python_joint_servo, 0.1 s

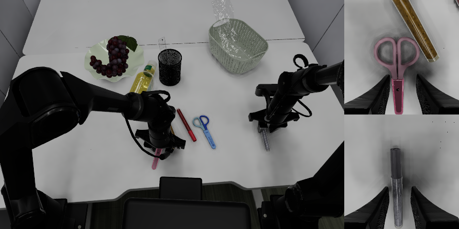R joints 0 106 -43 -1 35 -2, 263 -314 21, -1 0 -100, 1 -100 0, 31. L joints -57 116 -62 3 40 -44, 193 23 14, 1 -1 -100, -25 -97 1, 38. Camera -114 -1 697, 54 -1 -84, -1 -100 1
right.servo_j([-0.002, 1.856, -0.757, -0.021, 0.607, -0.028])
right.gripper.move(0.031)
left.servo_j([-0.997, 2.021, -1.080, 0.044, 0.694, -0.767])
left.gripper.move(0.038)

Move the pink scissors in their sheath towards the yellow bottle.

right.servo_j([0.035, 1.768, -0.802, -0.011, 0.731, -0.012])
right.gripper.move(0.034)
left.servo_j([-0.988, 2.022, -1.065, 0.047, 0.694, -0.769])
